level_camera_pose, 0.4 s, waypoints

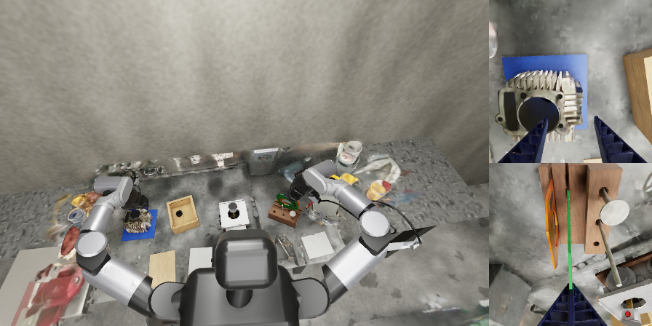R 191 977 571, -24 96 17, -44 5 -90, 2. L -520 1018 526, -3 98 18, 99 1 11, 52. Camera 1155, -1 78 62, 100 1 0
R548744393476596517456505410002 L370755382497598518599501511052

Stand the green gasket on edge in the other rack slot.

R548745393477596517456505410000
